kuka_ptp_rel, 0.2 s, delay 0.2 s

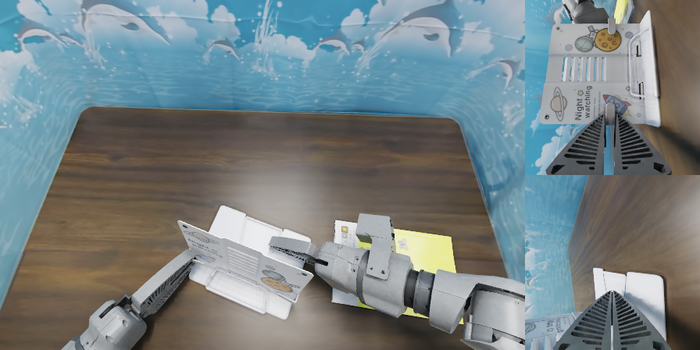R joints -76 -47 -12 -96 121 -53 -16, 433 -78 36, 32 77 -55, -21 -50 -84, 0. L joints 107 51 23 -114 62 1 22, 389 84 70, 80 -57 -18, -18 6 -98, 15. Camera 334 -60 563, 43 2 -90, 4 -100 -1

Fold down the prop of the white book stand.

R: PTP_REL {A1 -0.52, A2 -0.46, A3 0.64, A4 -0.88, A5 1.33, A6 0.20, A7 -0.97}
L: PTP_REL {A1 0.09, A2 0.12, A3 -0.03, A4 -0.17, A5 -0.01, A6 0.09, A7 -0.34}
L: GRIP(0.0)
